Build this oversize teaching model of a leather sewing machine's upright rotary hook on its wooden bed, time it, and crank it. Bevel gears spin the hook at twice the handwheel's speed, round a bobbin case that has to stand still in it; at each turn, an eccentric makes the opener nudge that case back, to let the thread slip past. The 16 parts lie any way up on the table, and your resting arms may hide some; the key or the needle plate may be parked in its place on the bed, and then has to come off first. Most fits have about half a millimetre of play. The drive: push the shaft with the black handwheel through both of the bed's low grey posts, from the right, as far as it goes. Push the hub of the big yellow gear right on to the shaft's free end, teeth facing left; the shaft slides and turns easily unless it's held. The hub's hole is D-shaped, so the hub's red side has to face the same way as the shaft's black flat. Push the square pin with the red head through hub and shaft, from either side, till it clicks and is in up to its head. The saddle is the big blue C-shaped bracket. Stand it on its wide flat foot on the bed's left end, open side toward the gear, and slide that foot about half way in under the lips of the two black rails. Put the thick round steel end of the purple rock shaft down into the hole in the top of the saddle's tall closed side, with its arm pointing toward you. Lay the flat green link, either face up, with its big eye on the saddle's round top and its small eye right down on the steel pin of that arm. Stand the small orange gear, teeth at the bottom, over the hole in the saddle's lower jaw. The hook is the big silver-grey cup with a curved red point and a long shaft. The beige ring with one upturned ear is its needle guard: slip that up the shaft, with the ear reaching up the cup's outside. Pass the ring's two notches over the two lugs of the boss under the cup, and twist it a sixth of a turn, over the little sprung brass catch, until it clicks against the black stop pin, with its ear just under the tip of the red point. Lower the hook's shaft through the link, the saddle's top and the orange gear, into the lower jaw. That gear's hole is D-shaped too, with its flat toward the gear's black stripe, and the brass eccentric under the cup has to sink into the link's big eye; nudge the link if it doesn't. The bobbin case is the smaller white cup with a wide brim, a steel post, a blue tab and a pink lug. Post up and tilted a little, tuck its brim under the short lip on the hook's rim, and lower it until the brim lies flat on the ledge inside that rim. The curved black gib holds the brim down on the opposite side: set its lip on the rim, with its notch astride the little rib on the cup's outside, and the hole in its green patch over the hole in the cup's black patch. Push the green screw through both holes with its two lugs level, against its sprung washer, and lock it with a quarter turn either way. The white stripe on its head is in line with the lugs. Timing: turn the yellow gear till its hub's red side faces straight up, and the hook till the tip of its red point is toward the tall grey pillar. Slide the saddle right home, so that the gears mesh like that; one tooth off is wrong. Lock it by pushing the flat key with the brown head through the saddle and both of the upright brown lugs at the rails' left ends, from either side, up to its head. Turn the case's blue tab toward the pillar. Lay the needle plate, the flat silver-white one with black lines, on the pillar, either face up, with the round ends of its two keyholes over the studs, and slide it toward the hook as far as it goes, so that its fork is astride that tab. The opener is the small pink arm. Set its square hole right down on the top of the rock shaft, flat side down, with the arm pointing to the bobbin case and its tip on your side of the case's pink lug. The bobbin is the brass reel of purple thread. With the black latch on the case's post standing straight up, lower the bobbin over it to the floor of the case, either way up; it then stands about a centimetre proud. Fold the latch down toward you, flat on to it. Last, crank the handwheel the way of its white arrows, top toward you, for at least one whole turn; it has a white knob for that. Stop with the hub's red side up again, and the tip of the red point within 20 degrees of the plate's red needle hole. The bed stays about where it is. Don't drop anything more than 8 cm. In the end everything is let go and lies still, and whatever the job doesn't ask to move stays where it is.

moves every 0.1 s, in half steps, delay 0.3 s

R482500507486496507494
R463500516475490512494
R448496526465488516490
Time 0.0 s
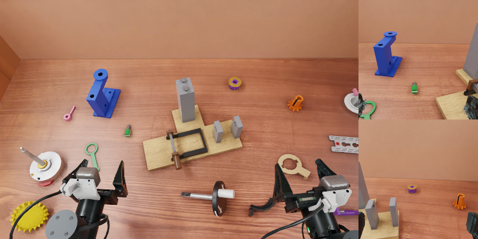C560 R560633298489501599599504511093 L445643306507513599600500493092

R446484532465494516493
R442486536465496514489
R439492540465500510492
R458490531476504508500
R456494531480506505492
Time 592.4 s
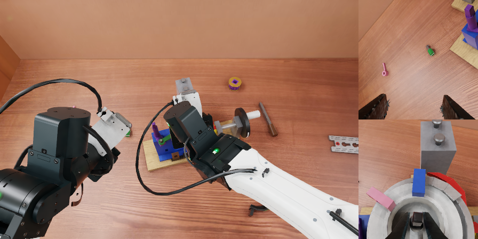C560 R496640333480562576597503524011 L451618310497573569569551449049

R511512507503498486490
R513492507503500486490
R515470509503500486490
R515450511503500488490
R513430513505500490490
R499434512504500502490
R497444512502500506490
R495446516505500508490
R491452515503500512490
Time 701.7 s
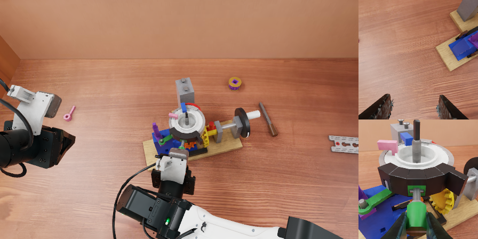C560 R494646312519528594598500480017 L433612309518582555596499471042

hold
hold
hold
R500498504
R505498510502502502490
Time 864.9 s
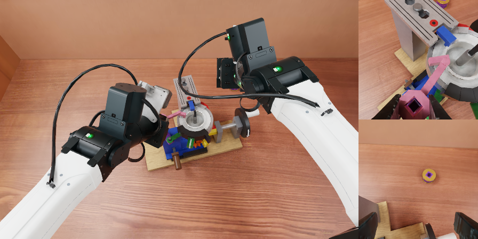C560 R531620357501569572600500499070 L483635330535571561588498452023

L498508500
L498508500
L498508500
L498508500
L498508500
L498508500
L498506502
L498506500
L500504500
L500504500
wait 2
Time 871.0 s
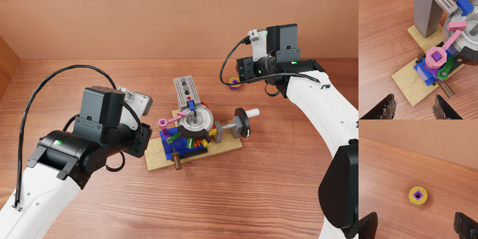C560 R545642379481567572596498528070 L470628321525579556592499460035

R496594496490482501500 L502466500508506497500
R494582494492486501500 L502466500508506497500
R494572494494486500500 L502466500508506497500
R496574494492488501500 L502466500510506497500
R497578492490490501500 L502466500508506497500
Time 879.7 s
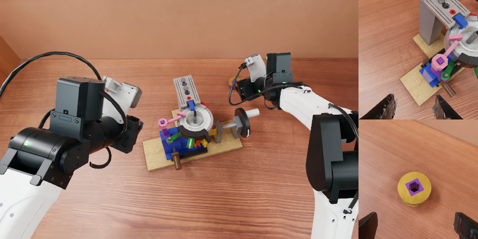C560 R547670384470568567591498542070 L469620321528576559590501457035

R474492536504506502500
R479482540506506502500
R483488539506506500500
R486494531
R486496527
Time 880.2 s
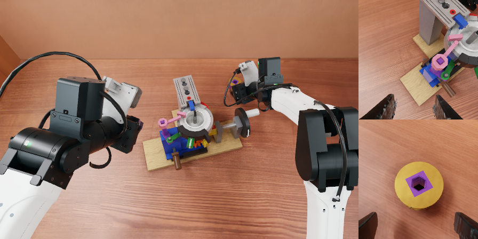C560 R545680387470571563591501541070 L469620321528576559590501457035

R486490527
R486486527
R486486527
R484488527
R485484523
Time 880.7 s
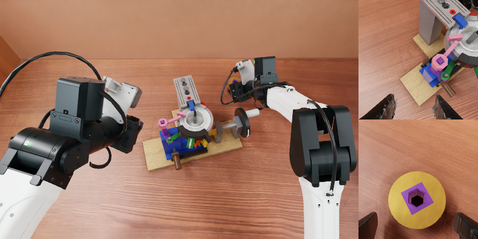C560 R544683390471572563591501540070 L469620321528576559590501457035

R487482519
R489478517
R489476517
R489476517
R489476517
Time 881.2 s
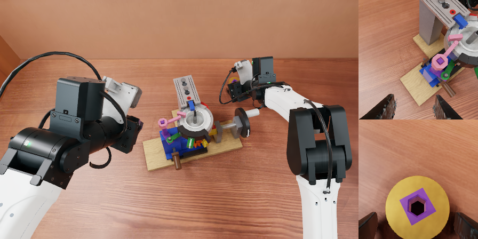C560 R543685391471572563591501540070 L469620321528576559590501457035

R489476517
R489476517
R489476517
R491480515
R495488508
R500496502
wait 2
R502500502498500500460
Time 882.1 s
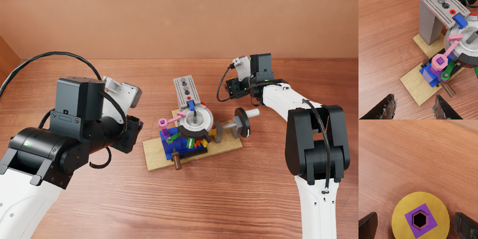C560 R541682393472570565592500540070 L469620321528576559590501457035

R502500500498500500460
R502498502500500500460
R502498502502500500460
R502498502502500500460
R502500502500500500460
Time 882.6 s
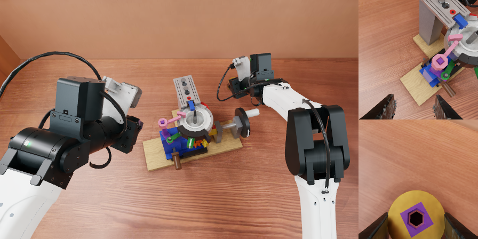C560 R541682393472571564592500540046 L469620321528576559590501457035

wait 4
R500470500
R500442498
R487416481
R476390466506498502490
R460364447510498501490
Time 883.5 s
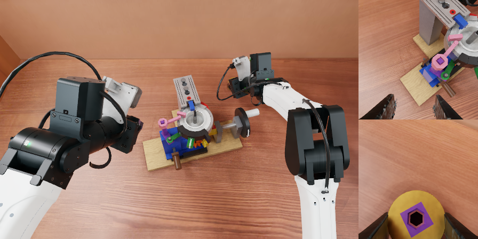C560 R541682393472573563592501540046 L469620321528576559590501457036

R450344435512496501490
R449342429512498501490
R453352425510498501490
R457366421508500501490
R458374419506500500490
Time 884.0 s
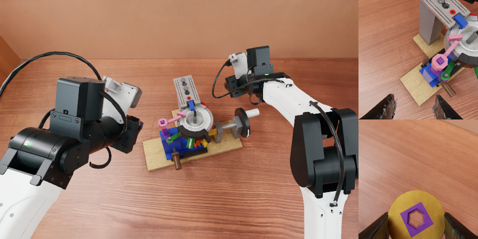C560 R534665383471573561591501542046 L469620321528576559590501457036

R460376416
R460374416506500502490
R460374416508500501490
R462376416508500501490
R460382414508500501490
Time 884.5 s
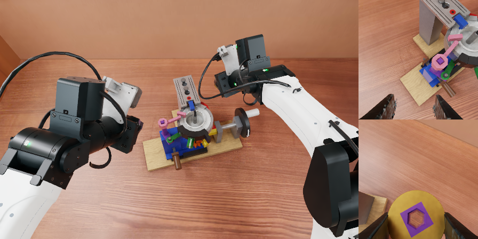C560 R523644367469574560589501545046 L469620321528576559590501457036

R458380415510500503490
R459392421514502503490
R461400426516502505490
R467416430514504505490
R476450433510504503490
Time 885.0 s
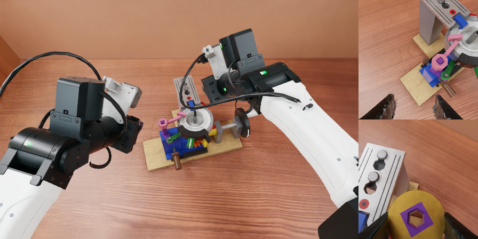C560 R513628350468575558588501548046 L469620321528576559590501457036

R484478441506504504490
R490496447504504502490
R495498456504504502490
R495492462506504504490
R500484470508504503490
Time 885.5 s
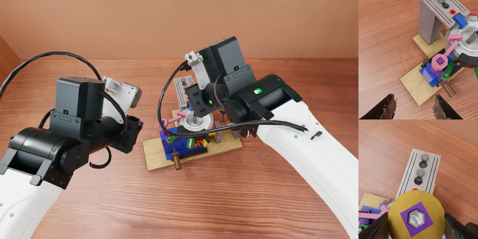C560 R504621339467573560587500549046 L469620321528576559590501457036

R505486478508504503490
R509490483508504503490
R511496487506502504490
R511498487506502502490
R511498487506502502490
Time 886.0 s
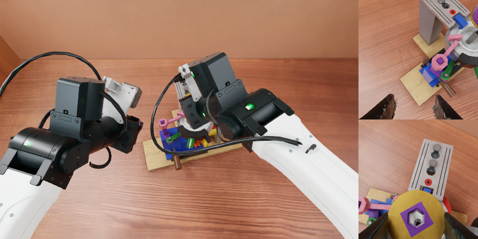C560 R502624335467572561587500548046 L469620321528576559590501457036

R511492487506502504490
R509486487506502504490
R509478487506502504490
R509476487506500504490
R509476487508500503490
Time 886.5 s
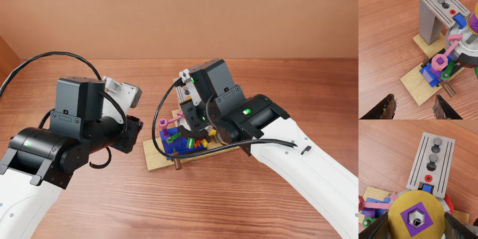C560 R502627335468573560588499548046 L469620321528576559590501457036

R509476487508500503490
R509476487506500504490
R509478487506500504490
R509478487506500504490
R509478487506500504490
R509478487506500504490
R509478487506500504490
R509478487506500504490
R507480491506500504490
R504490496
hold
R502508500
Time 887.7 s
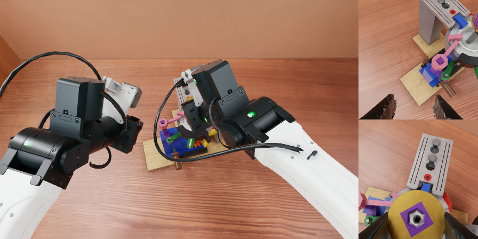C560 R503624334466571562588500548046 L469620321528576559590501457036

R502506500
R500506500
R500506500
R502504500
R502506500
R500506500
R502506500
R502506500
R500510502
R500516504500502500490
R500518502
R502520500
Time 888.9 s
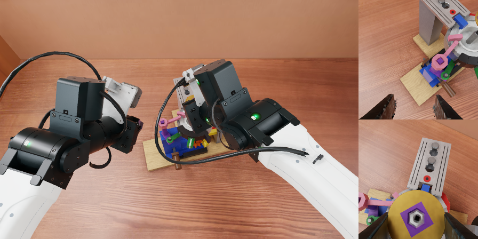C560 R503623334466570563588500548046 L469620321528576559590501457036

R502516500
R502514500
R500510500
R502508500
R502506502
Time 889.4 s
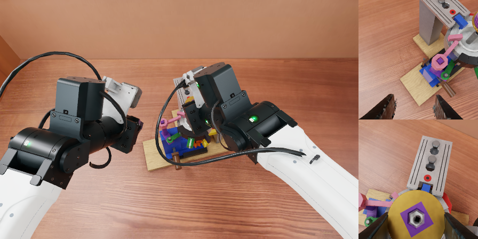C560 R503626334466570563588500548046 L469620321528576559590501457036

R500506500
R500506500
R500506500
R502506502
R500506500
R500506500
R500506500
R500506500
R500506500
R500506500
R500504500
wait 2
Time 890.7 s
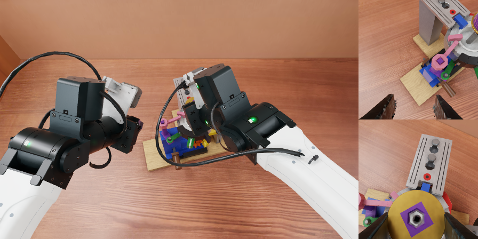C560 R503626334466570563588500547046 L469620321528576559590501457036

hold
R500506500
R500508502
R500514500
R500514500
R500518500
R500516500
R500516500
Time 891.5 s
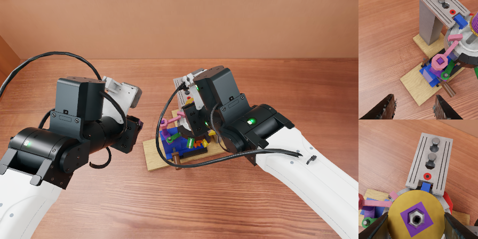C560 R503628334466570563588500547046 L469620321528576559590501457036

R500518498
R500512500
R500508500
hold
hold
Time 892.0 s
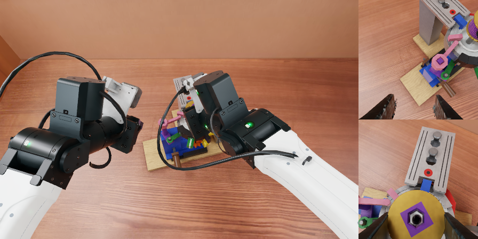C560 R503631334466570563588500547046 L469620321528576559590501457036

R500506500
R500508502
R502508500
R500506500
R500504500
hold
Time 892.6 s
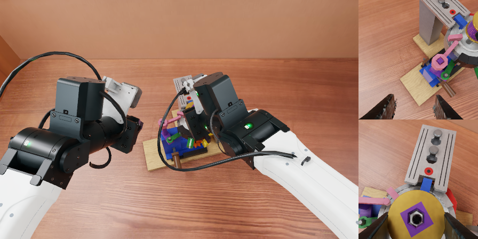C560 R503631334466570563588500547046 L469620321528576559590501457036

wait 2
R502504504
R504508504
R504510504
R504514502
R504516502
R504518502498502498490
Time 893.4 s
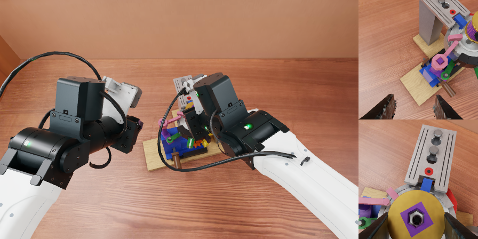C560 R503632334466570563588500547046 L469620321528576559590501457036

R506516502
R504512502
R504510504
R504508504
R502508502
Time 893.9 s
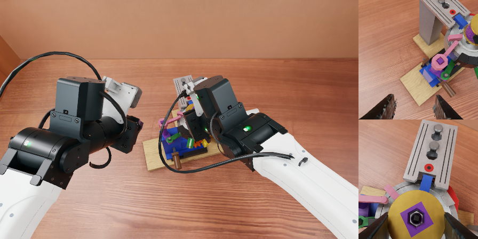C560 R503634334467570563588500547046 L469620321528576559590501457036

R502508504
R502508504
R502508502
R502508504
R502508504
R502508504
R502508504
R502508504
R502508504
R502508502
R502506502
R502506502
R502508502
R500508500
R500506500
R500508500
R502508502
R502506502
R502508502
R500508500
R500510500
R502512500496500498490
R502512500
R502512500
R500510500
R500508498
R500508498
R500508498
R500508498
R502508498
R502506498
R502506498
R500506498
R500506498
R500506498
R500506498
R500506498
R500504498
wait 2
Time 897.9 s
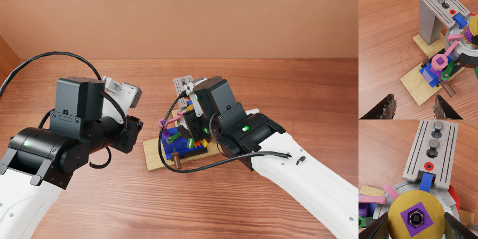C560 R503635334467571563588500547046 L469620321528576559590501457036

hold
R498504498
R496510498
R496516498
R498520500
R498522500502500500490
R498518500
R498518500
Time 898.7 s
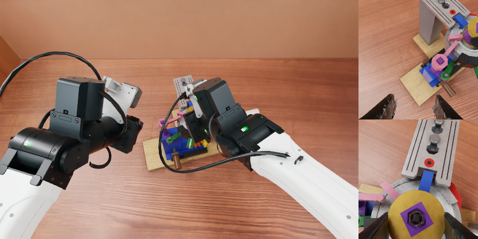C560 R503637334468571562589500546046 L469620321528576559590501457036

R498516500
R498518502
R498512500
R498508500
R498508500
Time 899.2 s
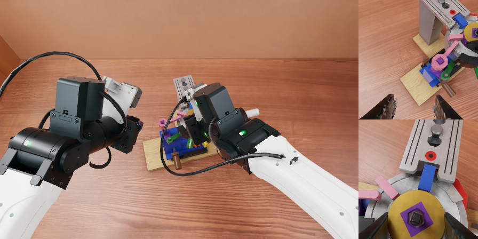C560 R503640334467571563589500546046 L469620321528576559590501457036

R498508500
R498508500
R498508500
R498508500
R498508500
R500508498
R500508498
R504514498498498498490
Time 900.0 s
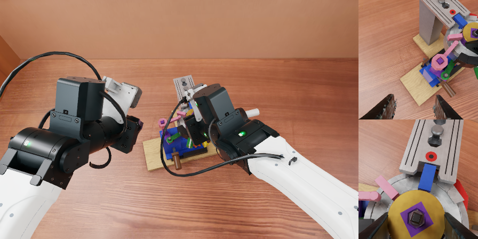C560 R503640334467570563589500546046 L469620321528576559590501457036

R506518496494498496490
R508520495492498495490
R508520495494498494490
R506520496494498494490
R506520496494498494490
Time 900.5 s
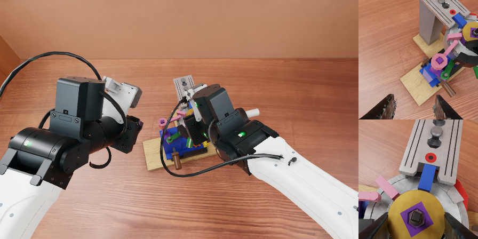C560 R503640334467570563589500546046 L469620321528576559590500457036

R506518496494500496490
R506518496494500496490
R508520495494500494490
R508520495494498494490
R508520495494498494490
R508524493492498495490
R509530489489498493490
R507530489489498493490
R509534487487498493490
R511540485485498491490
R511540485485498491490
R509538487487498491490
R509536489487498491490
R509538489487498491490
R509538487487498491490
R509536487487498491490
R509536489487498491490
R509538489487498491490
R509536489487498491490
R509540483485496491490
R507544480485496491490
R506548476483496489490
R506548476483496489490
R507546478483496489490
R506546476483494489490
R507546478483494489490
R507546478483496489490
R507546478483496489490
R507546478483496489490
R507546478483496489490
R509546477483494489490
R509548477485494489490
R508548475483496489490
R508548475483496489490
R508548475483496489490
R508548475483496489490
R509548477483496489490
R508548475483494489490
R508548475483494489490
R508548475483496489490
R503514492494498496490
R498482506504500502490
R498484504
R500488502
R500490502
R500490502
R500488502
R500490502
R500488502
R500490502
R500490502
R500490502
R500490502
R500488502
R500494500
R500500498500500500490
R500506496498498498490
R500506496
R500506496
R500506496
R500506496
R500506496
R500506496
R500506496
R500506496
R500506496
R500506496
R500506496
R500506496
R500504498
R502504498
R500504498
R500504498
R502504498
R502504498
R502504498
R502504498
R502504498
R502504498
R502504498
R502504498
hold
R498492502502500502490
R494480506506500504490
R496482504
R496482504
R496482504
R496484504
R496484504
R496484504
R496484504
R496484504
R496484504
R496484502
R496484502
R496484502
R498490500502500502490
R498496500500500500490
R500502498
R500502498498500500490
R500504498498500500514
R500502498498500500508
R500504498498500500506
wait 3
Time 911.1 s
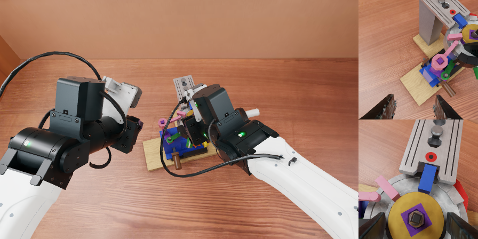C560 R503640334467570563589500546053 L469620321528576559590500457036

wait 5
R504496494 L482482493498498500500
R507490487 L463462486496496502500
R514474475 L453440487500494502500
R520456463 L455424493504498502500
R523436456 L474448496
R519416459504502504500 L490470503504504502500
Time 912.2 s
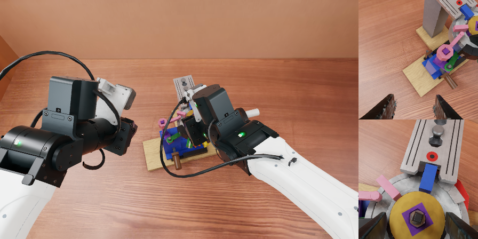C560 R504640333468571562589500547053 L463617318524579557592500461036

R500410494496508504500 L502492504
R480404531490516505500 L502496504
R469410550501516510500 L502494504
R474440554494518506481 L502494504
R483458547488520501481 L502494504
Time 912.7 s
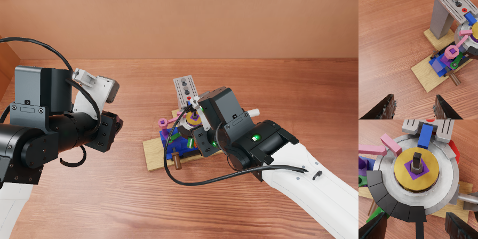C560 R508633325473581553589500546053 L459611317523578558592501462036

R480456555492522503491 L502494504
R484462553494522502482 L502494504
R487464547494522500483 L502496504
R489466543496522500492
R491470539500520502500
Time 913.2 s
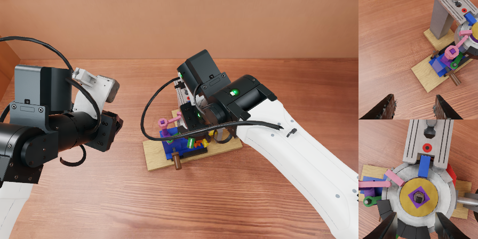C560 R503630332482589541593502537021 L460611318523578558592502461036

R494474534500520502483
R498478532496520500483
R498484532496520498500
R496488532498518500500
R498484528504514502500
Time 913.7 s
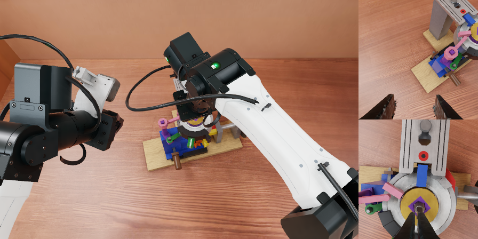C560 R502630334489594533596501529000 L460611318524578558592502461036

R500478524508512503500
R503478520510510503500
R503476520510508503500
R503478518510506503500
R503478518510506503500
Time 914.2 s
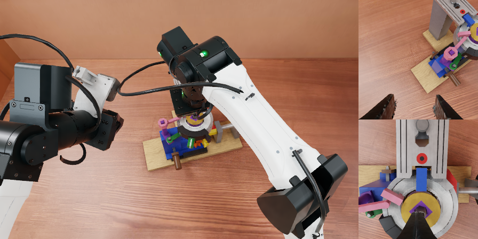C560 R502631336493596528597500524000 L460611318524578558592501460036

R503480518510506503500
R503480518510506503500
R503480518510506503500
R503480518510506503500
R503480518510506503500
R503480516510506503500
R503482514508504503500
R503484508506502502500
